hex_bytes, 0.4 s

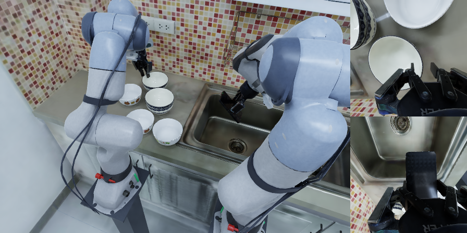R 254 746 765, -39 91 16, -37 1 -93, 74. L -183 829 1124, 15 98 -14, -79 21 58, 45. Camera 903, -1 73 69, 100 1 0

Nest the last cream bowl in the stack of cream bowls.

8008008008008008009CC8048048018137FB80FFEA
